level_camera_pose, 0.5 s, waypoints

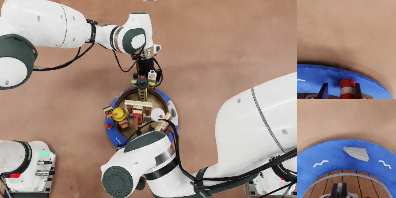R -53 734 45, 4 96 26, -98 -1 18, 9. L 1 811 336, 12 83 -54, 98 -3 18, 40. Camera 849, 0 95 32, 100 0 0
R487684261504596526402499518009 L500703334512583446598497518040

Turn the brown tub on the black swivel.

R484684260506597524403500523000 L479700329527583451587500549040
